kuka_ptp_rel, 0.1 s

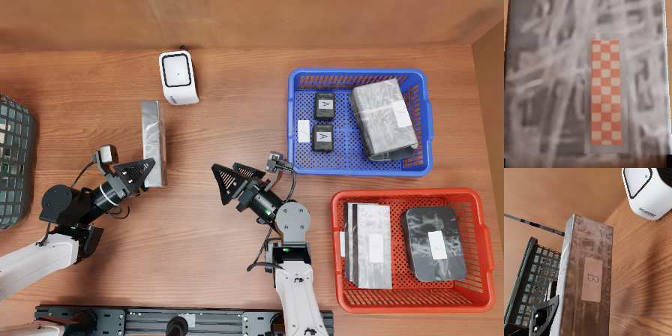R joints 0 96 27 59 -47 65, 375 -122 165, 67 74 -8, 18 -27 -95, 97. L joints -11 111 33 66 41 -73, 388 56 126, 59 -80 -12, -6 -19 98, 72. Camera 305 -196 699, 13 4 -99, 1 -100 -4

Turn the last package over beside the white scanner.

R: PTP_REL {A1 0.83, A2 3.21, A3 2.07, A4 2.52, A5 -1.15, A6 2.88}
R: GRIP(97.4)
L: PTP_REL {A1 -0.62, A2 0.50, A3 0.50, A4 0.84, A5 0.12, A6 -1.38}
L: GRIP(31.2)
